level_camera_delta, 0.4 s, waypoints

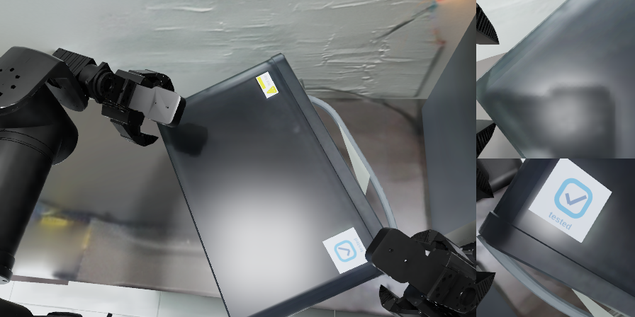R 140 666 52, -21 93 30, 59 -13 80, 81. L -267 646 341, 11 97 21, -39 23 -89, 83. Camera 883, -17 92 35, 98 18 0

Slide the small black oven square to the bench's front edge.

R500511500501499500501 L501517500500500500499
